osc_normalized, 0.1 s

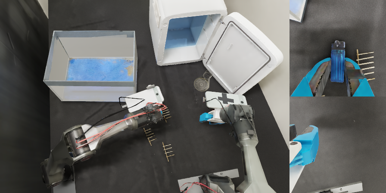R 265 -305 82, 23 -3 -97, -9 -100 1, 29. L 303 -63 16, 28 0 -96, 32 -94 10, 24. Camera 20 -30 968, 36 1 -93, 7 -100 1

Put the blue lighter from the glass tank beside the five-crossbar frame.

[0.000, 0.000, 0.000, 0.000, 0.000, 0.000, 0.56, -0.005, 0.006, -0.013, 0.000, 0.000, 0.000, 0.82]
